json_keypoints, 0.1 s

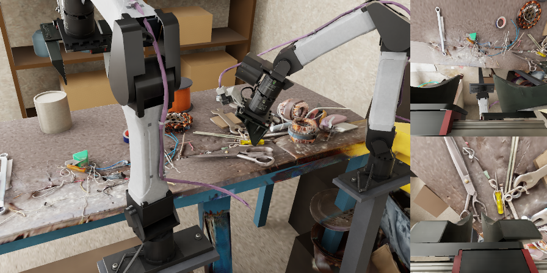R 245 -74 49, 27 32 -91, 77 -64 1, 21. L 274 354 306, 48 0 -88, 1 -100 0, 87. Camera -524 470 570, 78 -39 -48, -45 -89 0
{"right": {"points": [211.8, -112.3, 158.4, 229.0, -61.4, 49.2, 260.4, -87.4, 49.7]}, "left": {"points": [216.5, 353.7, 411.4, 275.0, 300.6, 306.4, 273.9, 407.6, 306.2]}}

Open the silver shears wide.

{"right": {"points": [210.6, -110.6, 155.6, 228.4, -60.0, 46.4, 259.3, -85.7, 46.9]}}
